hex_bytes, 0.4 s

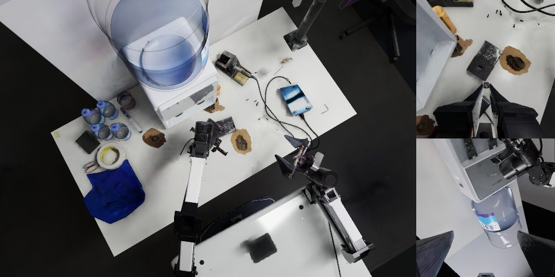R 261 1153 157, -78 -26 57, -47 -36 -81, 88. L 21 1329 216, 27 91 32, 80 -3 -60, 11. Camera 1411, 0 99 16, 100 0 0

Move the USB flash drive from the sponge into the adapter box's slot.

8008008008008008000007298817D48607B7488FFF
